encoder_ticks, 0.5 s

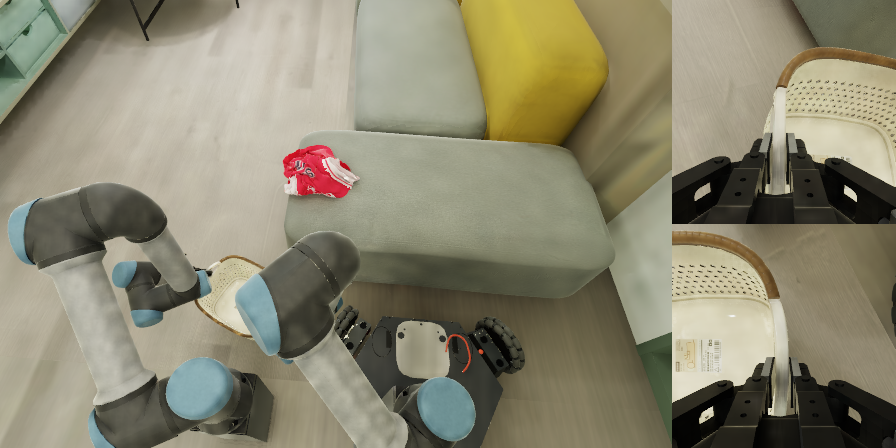R joints -132 -42 124 -183 -103 74, 284 182 247, 29 -2 -96, -44 -89 -12, 11. L joints -151 -33 127 -192 -130 46, 414 449 238, 41 -51 -75, -43 -84 33, 10. Camera -110 -14 1433, 54 2 -84, 7 -100 3
545,1570,3464,-37,872,2888,11,331,1670,3491,-140,566,2570,10

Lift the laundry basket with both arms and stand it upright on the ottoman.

498,1263,3487,218,874,2844,0,279,1336,3530,102,569,2518,0
